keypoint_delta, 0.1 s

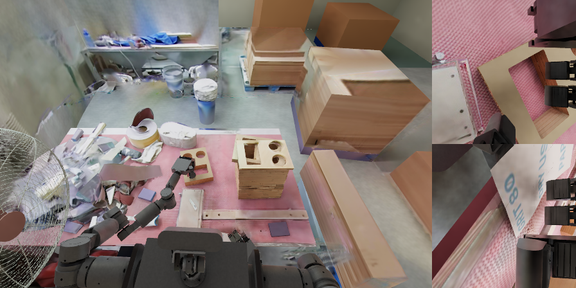R 121 1210 333, -29 82 50, 9 54 -83, 51, tips -59 -62 140, -72 -122 139, -48 -138 137, -6 -90 64. L -159 1099 736, 28 95 -13, -19 19 96, 51, tips -57 80 131, -65 136 125, -42 161 129, -11 105 32. Camera 1216, 0 74 67, 100 -1 0

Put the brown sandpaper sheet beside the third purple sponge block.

R498490496501508489499494511t500496497i503506496m503507496r500500500 L500500500499501504501499496t501500500i500499500m500499500r500500500
